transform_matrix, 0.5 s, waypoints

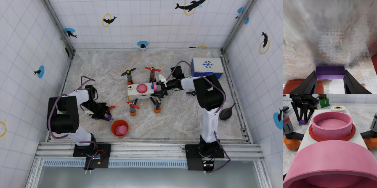R 351 -24 79, -12 96 -26, 99 12 -1, 74. L 193 237 17, -13 -48 -87, 97 -26 0, 33. Camera -172 14 950, 49 2 -87, 1 -100 -2
right matrix: -0.021 0.992 -0.122 0.351 0.262 0.123 0.957 -0.024 0.965 -0.012 -0.262 0.079; gripper: 0.074
left matrix: 0.224 0.966 -0.130 0.193 0.836 -0.259 -0.483 0.237 -0.500 -0.001 -0.866 0.017; gripper: 0.033

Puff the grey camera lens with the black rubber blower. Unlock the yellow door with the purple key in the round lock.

right gripper: 0.034
left matrix: 0.315 0.943 -0.102 0.195 0.815 -0.324 -0.480 0.236 -0.486 0.069 -0.871 0.056; gripper: 0.000
